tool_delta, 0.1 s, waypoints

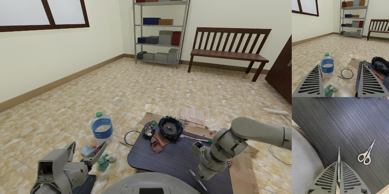R 277 687 283, -4 100 7, 87 0 50, 8. L -230 433 302, 0 34 94, 100 -3 1, 119. Base. Camera 727, 0 55 84, 100 -1 0

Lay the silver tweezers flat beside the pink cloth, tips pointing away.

R503496495500501500495 L500500500 B500500500
